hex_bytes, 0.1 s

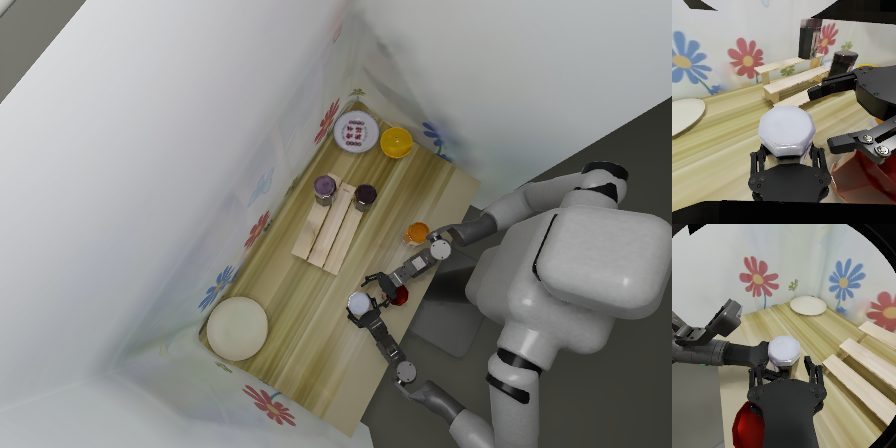R 110 1098 -3, -77 38 -52, -56 0 83, 72. L 74 1176 -31, -52 35 78, 83 0 56, 70. Camera 1259, 0 98 20, 100 0 0

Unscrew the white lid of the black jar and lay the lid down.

8008008008008008000007FB80180180080080096A
